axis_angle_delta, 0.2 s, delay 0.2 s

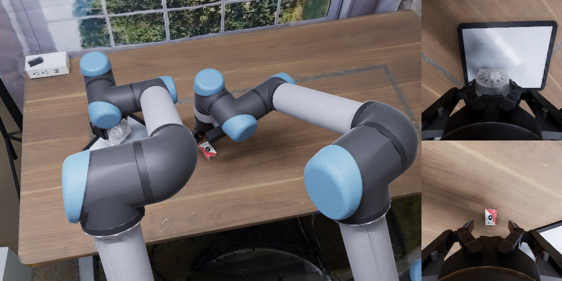R 556 153 62, 2 2 -100, -37 93 1, 85. L 660 421 69, 0 0 -100, -68 74 0, 76. Camera -165 293 1238, 52 -11 -85, -20 -98 0

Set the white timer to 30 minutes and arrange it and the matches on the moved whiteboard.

right position: 0.1 0.1 -3.7; rotation: -0.47 0.84 -0.27 1.9; gripper: 8.5
left position: 0.2 0.4 -1.0; rotation: 0.98 -0.14 0.14 0.3; gripper: 3.6
